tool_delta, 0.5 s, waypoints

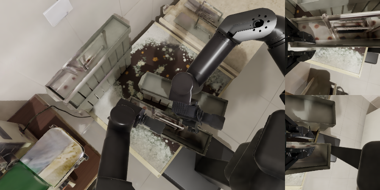R 260 876 87, 41 90 -17, -40 1 -92, 26. L -35 894 116, 0 100 1, -46 0 -89, 24. Camera 1065, 0 96 27, 100 0 0

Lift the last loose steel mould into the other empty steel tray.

R492501517500500500500 L500500507500500500501
